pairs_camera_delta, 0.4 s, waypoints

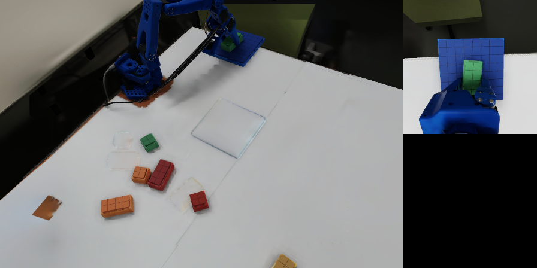R 81 -269 933, 33 45 83, 79 34 -50, 31. Camera 626, -11 -59 -80

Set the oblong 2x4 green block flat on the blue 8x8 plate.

position x=-2 y=-2 z=+1 rotation rx=-0.2 ry=-0.4 rz=-0.2 grip=+18
